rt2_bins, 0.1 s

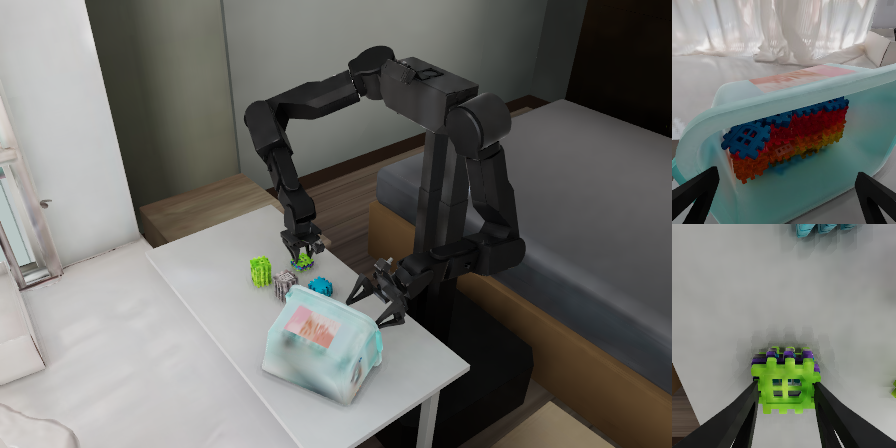R 350 -81 35, 0 1 -100, 100 1 0, 43. L 414 296 139, 94 -1 -33, -2 -100 -2, 99. Camera 1037 1097 1081, -47 -68 -56, -83 56 0

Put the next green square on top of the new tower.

0 128 128 128 128 128 128 154 128 128 128 128 128 128 2
